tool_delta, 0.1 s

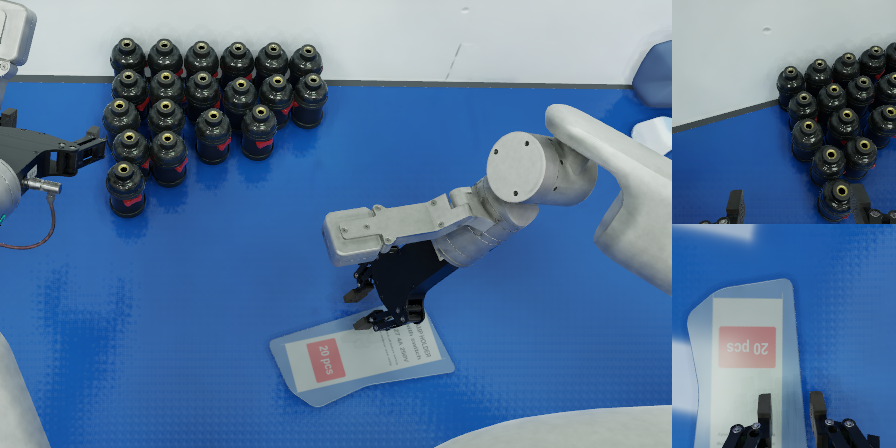R 149 808 351, -46 88 -15, -33 -1 94, 24. L -165 680 453, 14 59 80, 99 -2 -16, 71. Camera 857, 13 87 48, 99 -15 0

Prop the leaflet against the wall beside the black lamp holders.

R504501504502498497499
